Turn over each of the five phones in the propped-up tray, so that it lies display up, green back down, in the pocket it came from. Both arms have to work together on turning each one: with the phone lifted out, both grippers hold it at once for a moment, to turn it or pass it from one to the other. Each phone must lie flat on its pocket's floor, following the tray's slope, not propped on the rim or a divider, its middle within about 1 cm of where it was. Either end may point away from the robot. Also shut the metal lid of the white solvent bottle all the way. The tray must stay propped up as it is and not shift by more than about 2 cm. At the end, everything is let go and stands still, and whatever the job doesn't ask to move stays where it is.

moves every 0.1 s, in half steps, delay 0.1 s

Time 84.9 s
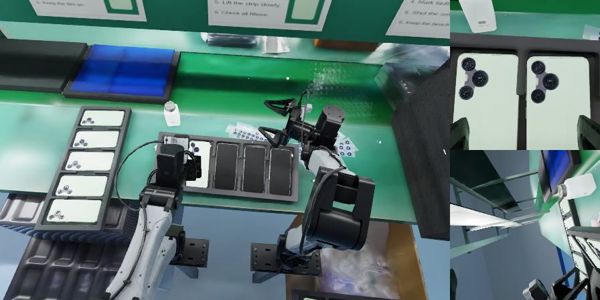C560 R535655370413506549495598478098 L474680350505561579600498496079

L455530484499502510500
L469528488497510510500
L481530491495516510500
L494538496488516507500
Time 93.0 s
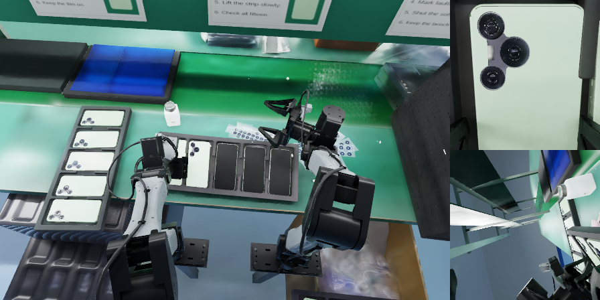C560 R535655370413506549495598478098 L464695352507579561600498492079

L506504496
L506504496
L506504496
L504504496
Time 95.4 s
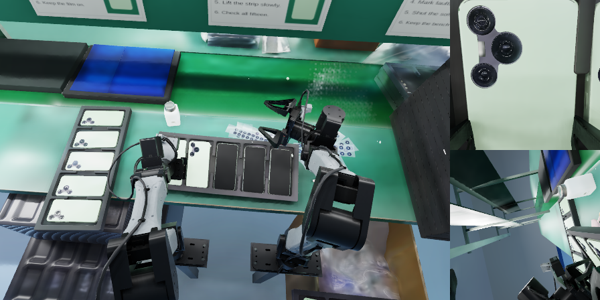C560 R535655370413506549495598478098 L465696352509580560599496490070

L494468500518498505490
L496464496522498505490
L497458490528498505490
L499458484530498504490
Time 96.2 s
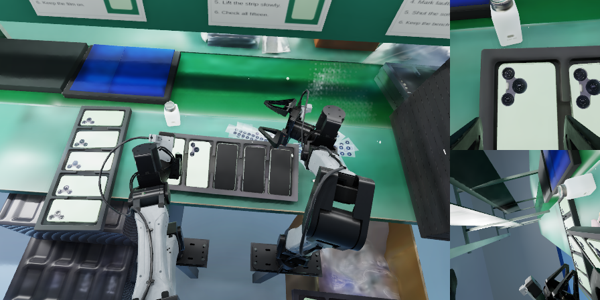C560 R535655370413506549495598478098 L463675351501554584599508494060

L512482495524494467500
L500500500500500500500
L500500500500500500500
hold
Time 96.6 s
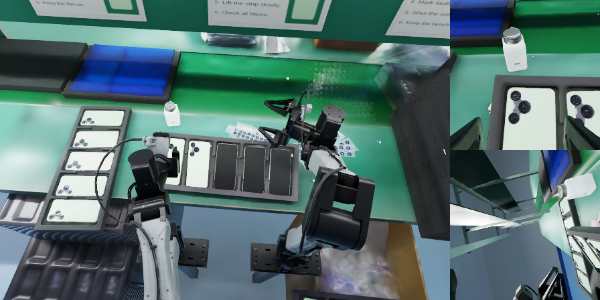C560 R535655370413506549495598478098 L462669350500543590600505498060

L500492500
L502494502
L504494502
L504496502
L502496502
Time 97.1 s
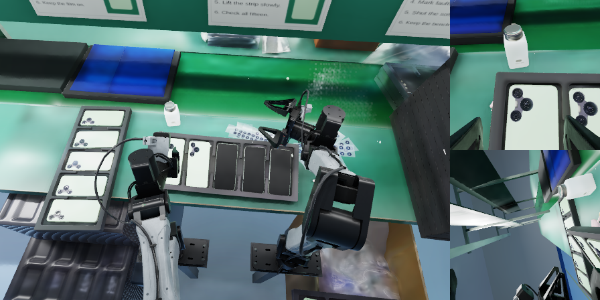C560 R535655370413506549495598478098 L462669351500543590600506498060

hold
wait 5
L502512500494502498500
L502534506482502499500
L503562510464504498500
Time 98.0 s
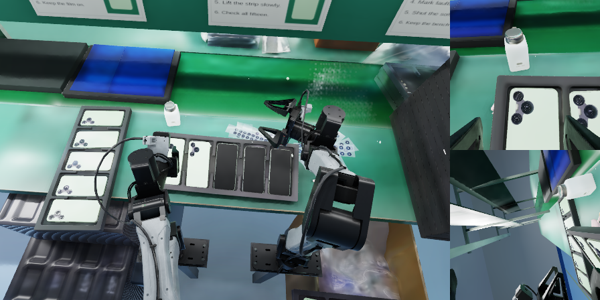C560 R535655370413506549495598478098 L462669351499543590600506498060

L501586512450506499500
L503586510448508503500
L502574506454510504500
L500550502468508506500
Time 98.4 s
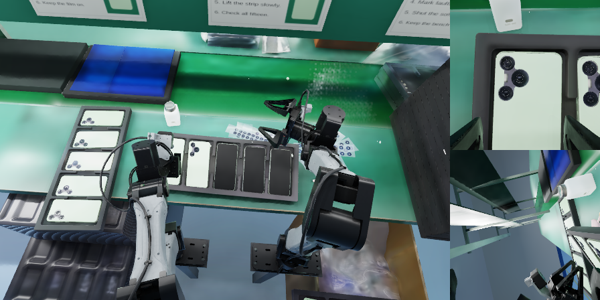C560 R535655370413506549495598478098 L462684352504567574600501494060

L498522502484506507500
L498500504494504506500
L500494502498504506500
hold
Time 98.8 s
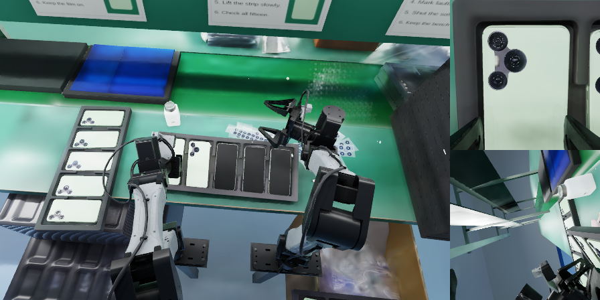C560 R535655370413506549495598478098 L462689352505574567600501492060

hold
hold
L498496502
hold
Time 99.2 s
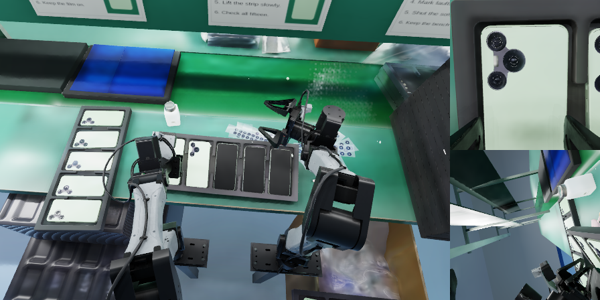C560 R535655370413506549495598478098 L462689352504574567600503491060

hold
hold
hold
hold
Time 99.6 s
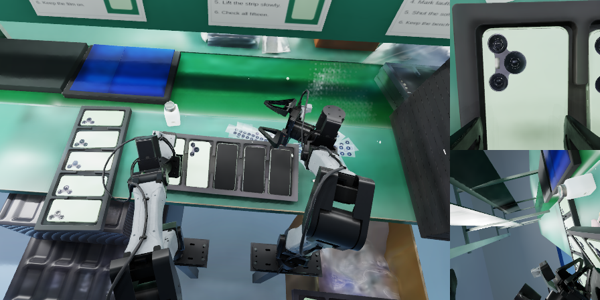C560 R535655370413506549495598478098 L462689352504574567599503490060

hold
L502508502496500498484
L504516504490500497484
L504520504488500497492
L502520504490500497500
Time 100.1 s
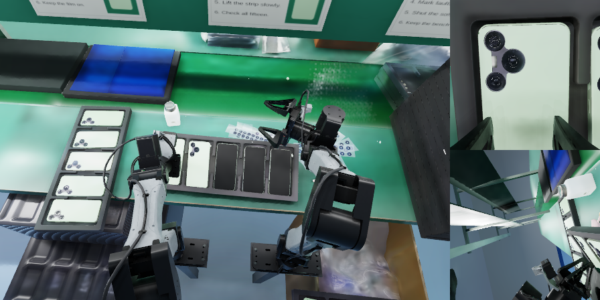C560 R535655370413506549495598478098 L462690353505577564599502490044

L500516504492500496500
L500514502494500496500
L500508504496500498500
L502508504496500498500
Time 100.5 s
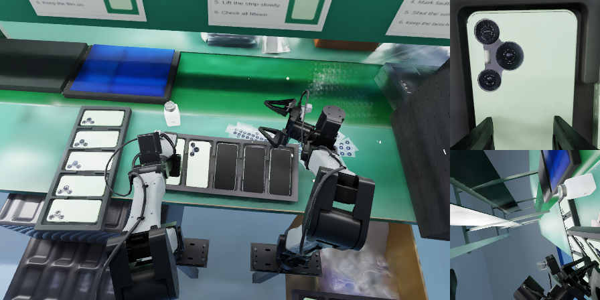C560 R535655370413506549495598478098 L462693353506580560599501489044

L504506504
L508506502498502498500
L510506501
L512506499500504498500
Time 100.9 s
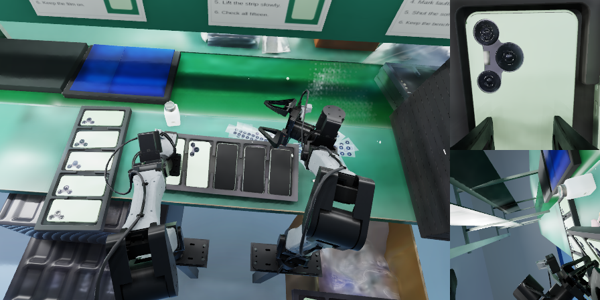C560 R535655370413506549495598478098 L462693353506581559599501489044

L514508499
L516508499500506496500
L516508499500506496500
L516508499500506496500
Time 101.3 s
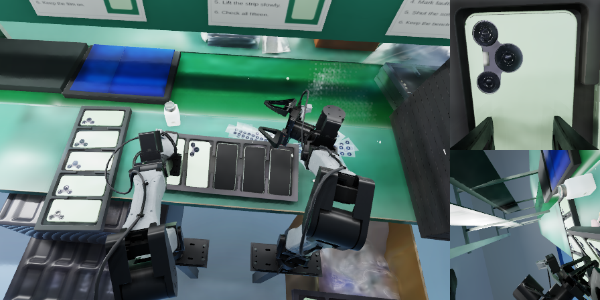C560 R535655370413506549495598478098 L463693353505581558599502489044

L516508499500506496500
L516508499500504494500
L516508499500504494500
L516508499500504494500
L516508499500504494500
L516508499500504494500
L516508499500504494500
L516508499500504494500
L516508497500504494500
L516508497500504494500
L516508497500504494500
L518508499500506494500
L522508497500506494500
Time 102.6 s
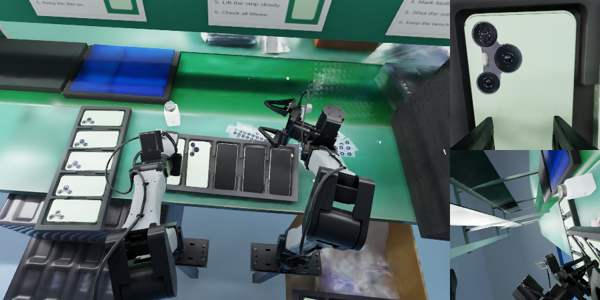C560 R535655370413506549495598478098 L463693353505581558599502488044

L524508497500508494500
L526508497500508494500
L524508497500508492500
L524510495500508492500
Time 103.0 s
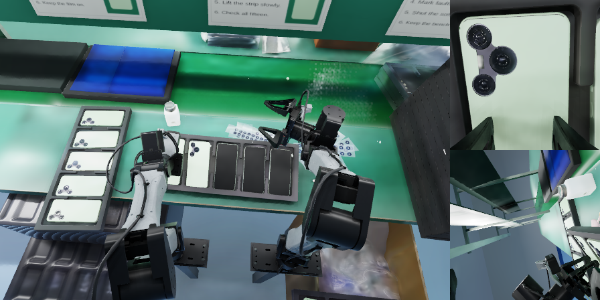C560 R535655370413506549495598478098 L464693354505581559599503487044

L522510495500506492500
L516510495500504494500
L512510495500502494500
L510510493
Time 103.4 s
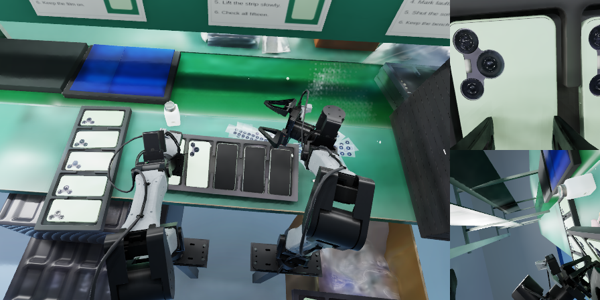C560 R535655370413506549495598478098 L465693354507581559599502485044

L510510493
L510510493
L508512492
L506512492
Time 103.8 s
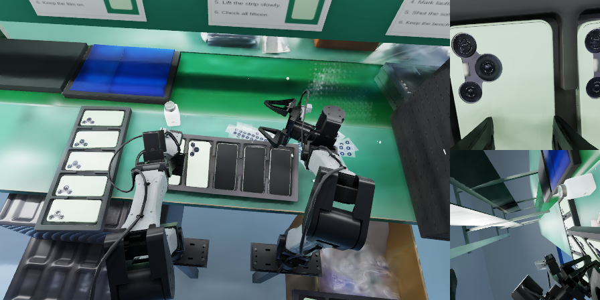C560 R535655370413506549495598478098 L466693354508580559599502484044

L504510492
L504510492
L504510492
L504510494
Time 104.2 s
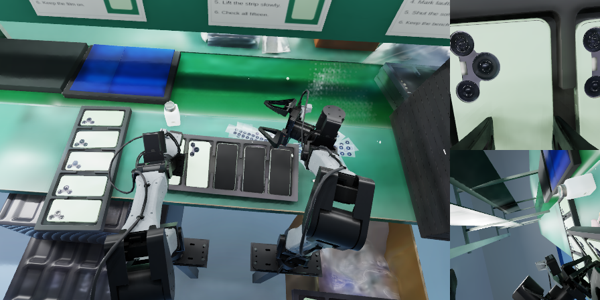C560 R535655370413506549495598478098 L466693354509580560599501484044

L502508494
L502508494
L502508494
L502508494
L502508496
L502508496
L502508496
L502506496
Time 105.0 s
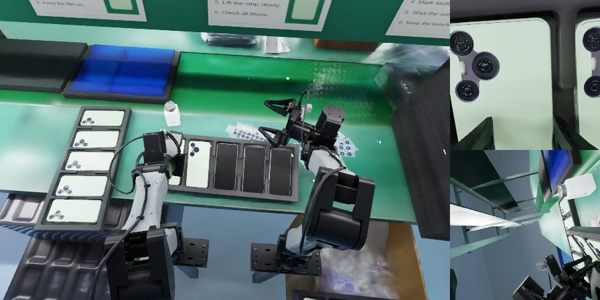C560 R535655370413506549495598478098 L466693354509580560599501484044

L502504498
L502504498
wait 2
L502496496502500500500
L502490494506500500500
L496482494510498501500
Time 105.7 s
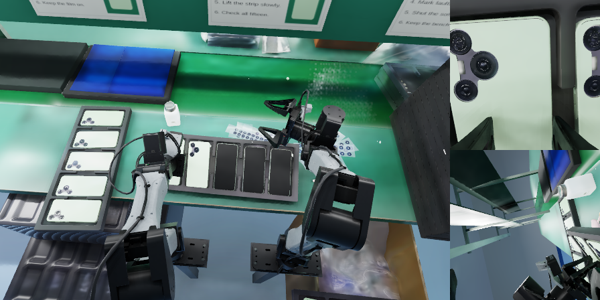C560 R535655370413506549495598478098 L466693353509580560599501484044

L490472499514496503500
L479466511510494505500
L469460524508492508500
L464456530509492510500
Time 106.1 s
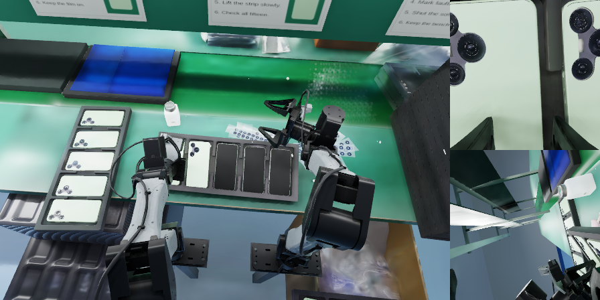C560 R535655370413506549495598478098 L468694351512579560599498483044

L460450536509490514500
L458448538509490516500
L454446541511490517500
L456446540515490519500
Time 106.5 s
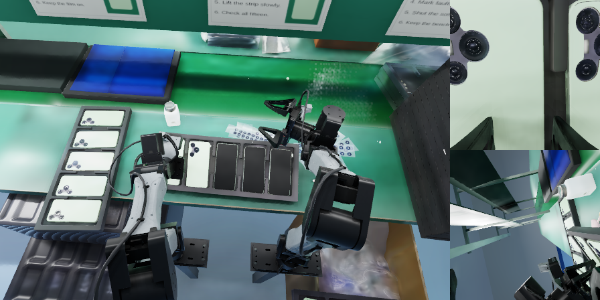C560 R535655370413506549495598478098 L467694351513582556599495484044

L456450542515492519500
L456456544515492519500
L457458548515492519500
L458456546517492519500
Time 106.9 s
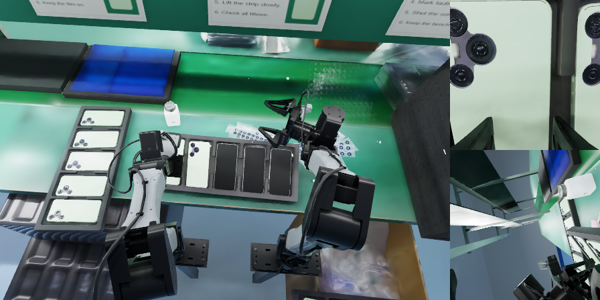C560 R535655370413506549495598478098 L466694352513583554599494485044

L458452546519492519500
L458452544519492519500
L458452544519492519500
L458452544519492519500
L458452544519492519500
L458452544519492519500
L458452544519492519500
L458452544519492521500
L458452544519492521500
L458452544519492521500
L458452544519492521500
L458452544519492521500
L500500500500500500500
hold
L496498502
L496498502
L496492500506500504500
L496484498510498503500
L496476492516498505500
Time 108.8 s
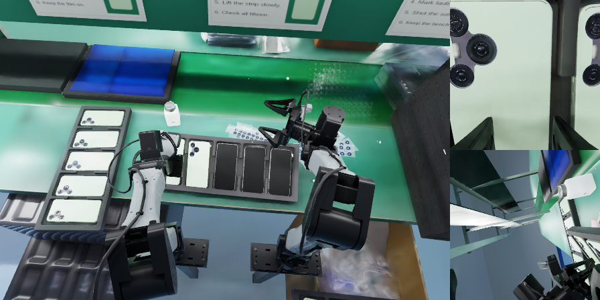C560 R535655370413506549495598478098 L466694351514583555599493485044

L492464494520498507500
L488450499529496510500
L482434505537494512500
L469422526539492520500
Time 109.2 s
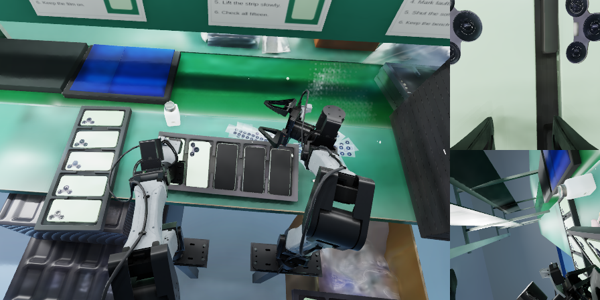C560 R535655370413506549495598478098 L468693347515579559598494484044

L458418544539488526500
L453436555527488527500
L451448553517488525500
L456454544513488521500
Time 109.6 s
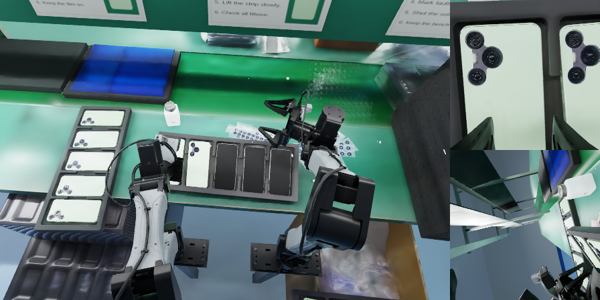C560 R535655370413506549495598478098 L466689350510573568599500486044

L462452546511492519500
L466446548513494517500
L469448550513494515500
L468448548513494515500
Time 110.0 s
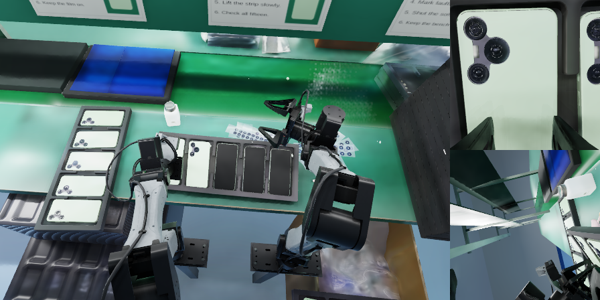C560 R535655370413506549495598478098 L465693351509578562599499487044

L468448548515494515500
L469446550515496515500
L469450550513496515500
L470450546515496515500
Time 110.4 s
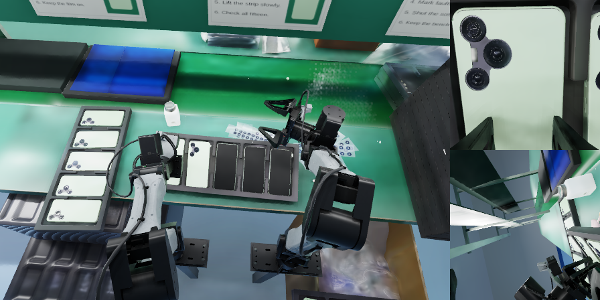C560 R535655370413506549495598478098 L464694353509580559599498487044

L470448544517496517500
L472448542519496517500
L472448542519496517500
L470448542519496517500
L470448542519496517500
L470448542519496517500
L472448542519496517500
L472448542519496517500
L470448542519496517500
L470448542519496517500
L470448542519496517500
L472448542519496517500
L472448542519496517500
L500500500500500500500
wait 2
L498498502
L498490504504500502500
L498484506508500502500
L498476506510500503500
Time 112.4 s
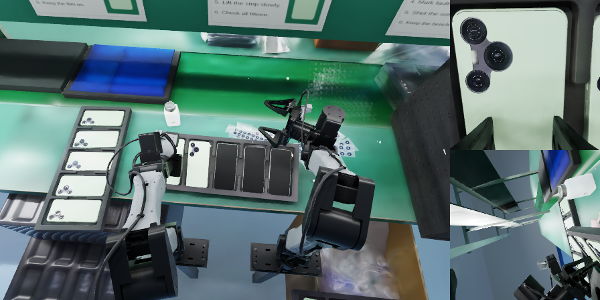C560 R535655370413506549495598478098 L464694353509580559599498488044

L496468508514500503500
L495458512518500505500
L493448516522498507500
L489448519521498509500
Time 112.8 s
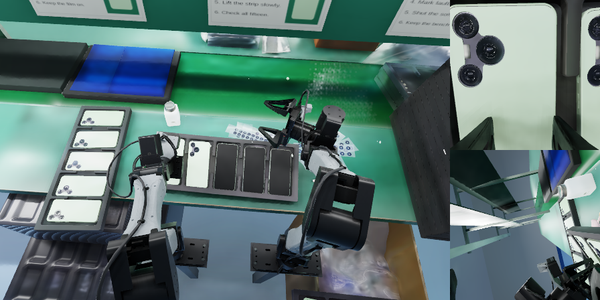C560 R535655370413506549495598478098 L465693352511579560599497486044

L485452521519496509500
L483460519515496509500
L485460521515496509500
L485460521515496509500
L483460521515496509500
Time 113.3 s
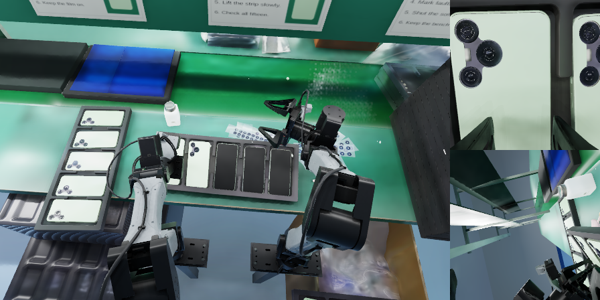C560 R535655370413506549495598478098 L466692352512578562599497486044

L483464521515496509500
L485468519511496509500
L489472517508498508500
L491480513506498506500
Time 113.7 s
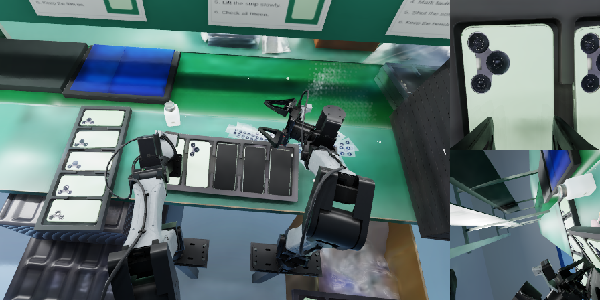C560 R535655370413506549495598478098 L465689353509576565599500487044

L494490506
L498496502
hold
hold
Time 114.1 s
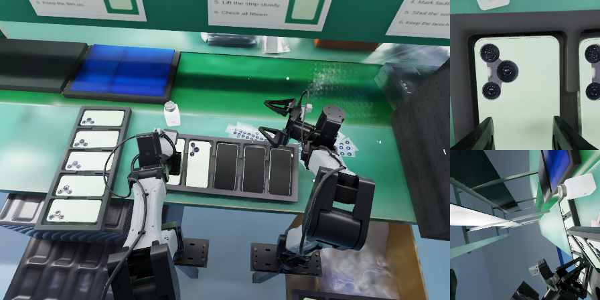C560 R535655370413506549495598478098 L464688354507575566599501488044

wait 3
L496494508
L493490514502498502500
L491492519
L491500515498498504500
L491506511
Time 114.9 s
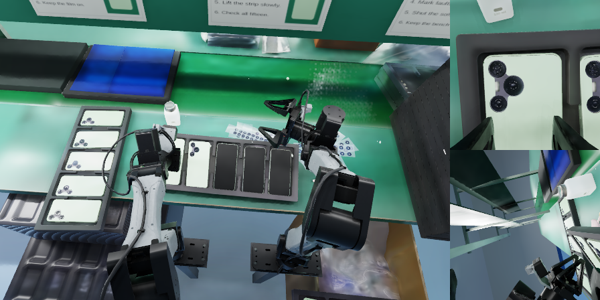C560 R535655370413506549495598478098 L463685357506573568599503488044

L491506511
L491506511496498504500
L492512508494498502500
L494516504492498502500
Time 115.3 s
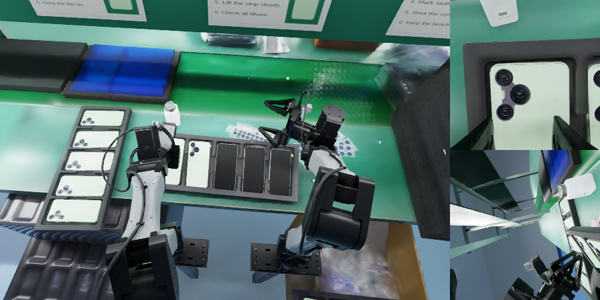C560 R535655370413506549495598478098 L462684359504573568599504489044

L496516500492500500500
L498512498
L500508498
L500510498
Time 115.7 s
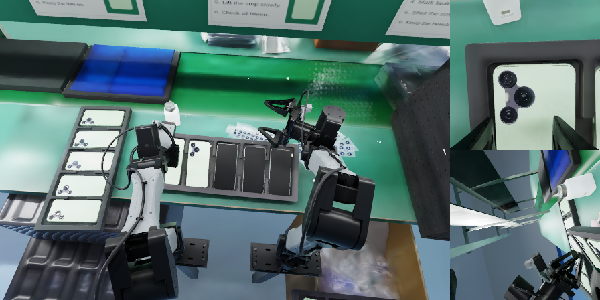C560 R535655370413506549495598478098 L461685359503574567599505490044

L500510498
L500510496
L500506498
L500504498
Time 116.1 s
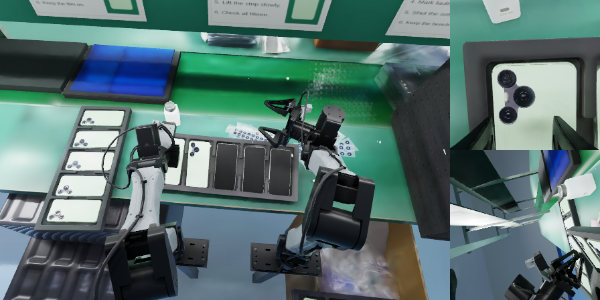C560 R535655370413506549495598478098 L461686359504575566599505489044

L500504498
hold
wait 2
L498504500498500498500
L496508500498500496500
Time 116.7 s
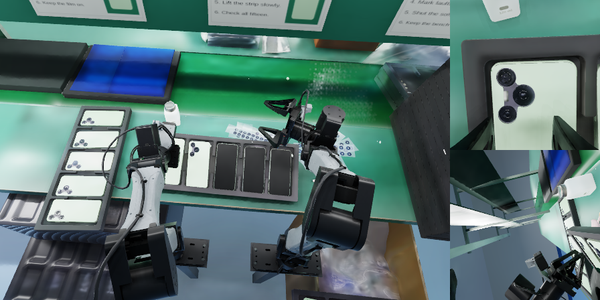C560 R535655370413506549495598478098 L461686359504575566599505489044

L496512500496500494500
L498510502498500494500
L502512504496502494500
L504512504496502496500
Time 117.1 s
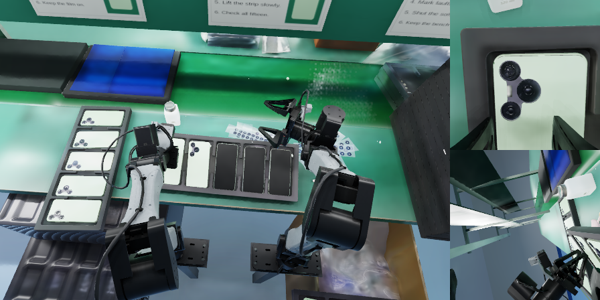C560 R535655370413506549495598478098 L460689359504578563599503490044

L504508504
L502506504498502496500
L502504506
L504506506498502496500
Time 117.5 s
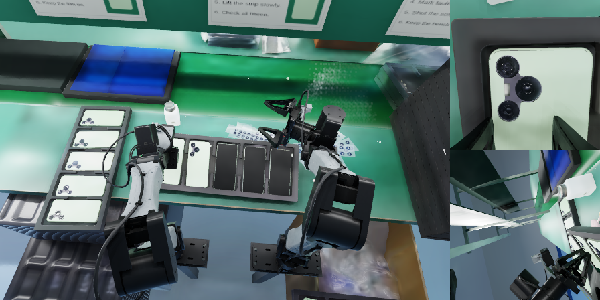C560 R535655370413506549495598478098 L460691359505579561599501490044

L504506506
L504508506498502498500
L504512506496502496500
L504514508
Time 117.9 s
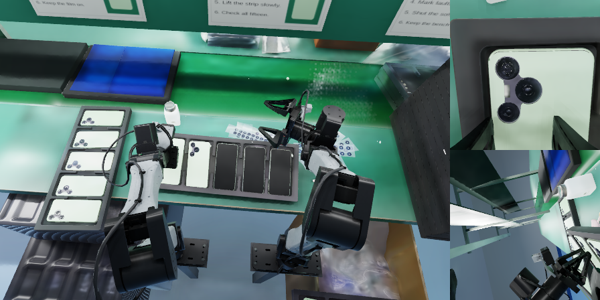C560 R535655370413506549495598478098 L460691359506580560599501489044

L504514506
L504512506
L504510506
L504510506
L504510506
L504510506
L504510506
L504510506
L504510506
L504510506
L504510506
L504510506
L504512506
L504512506
L506510504
L506510504498502498507
L508512504498502498507
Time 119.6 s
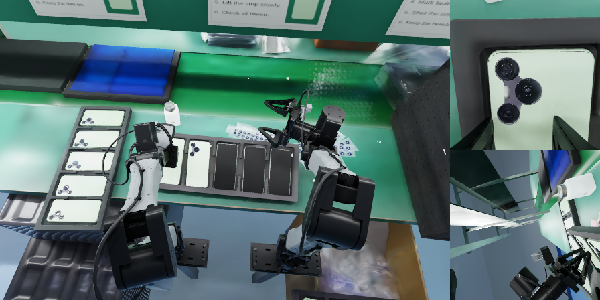C560 R535655370413506549495598478098 L460691359506581559599500489045

L508514504498502498507
L506514502498500500505
L504514502
L504514502
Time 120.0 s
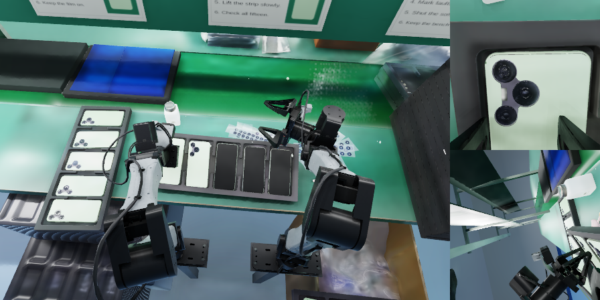C560 R535655370413506549495598478098 L460691360508580559599499488051

L504514502
L504514502
L504514502
L504514502
L504514502
L504514502
L504514502
L504514502
L504514502
L504514502
L504514502
L506514500498500500508
L510514499500500498508
L510514499500500500511
L508514498500498500507
